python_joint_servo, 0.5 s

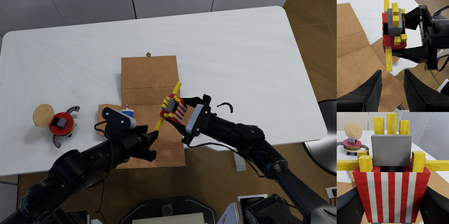R joints 21 71 -35 -75 -35 48, 284 -52 195, 55 77 -32, 84 -51 20, 60. L joints -49 63 -59 -5 37 -19, 212 22 238, 48 -60 -64, -57 -77 30, 29. Camera 31 -22 854, 36 -2 -93, -7 -100 -1
right.servo_j([0.358, 1.238, -0.618, -1.303, -0.603, 0.845])
right.gripper.move(0.060)
left.servo_j([-0.860, 1.095, -1.025, -0.089, 0.654, -0.327])
left.gripper.move(0.029)

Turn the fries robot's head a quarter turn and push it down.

right.servo_j([0.355, 1.236, -0.627, -1.321, -0.598, 0.243])
right.gripper.move(0.020)
left.servo_j([-0.836, 1.162, -1.160, -0.104, 0.735, -0.314])
left.gripper.move(0.034)
